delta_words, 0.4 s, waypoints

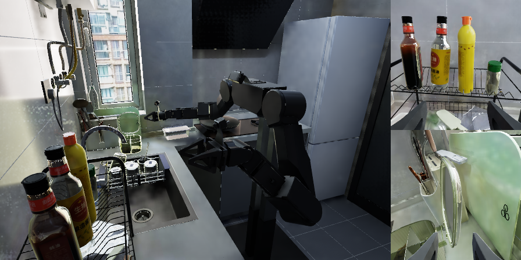R -337 468 1527, -99 14 -4, 0 26 96, 32. L -19 282 564, -91 -10 -41, -41 0 91, 59. Base. Camera 649, 0 34 94, 100 0 0

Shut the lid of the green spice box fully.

R left 52 near 2 tipaway 1 tipright 1 open 1 L up 1 tipaway 0 open 1 B500500500
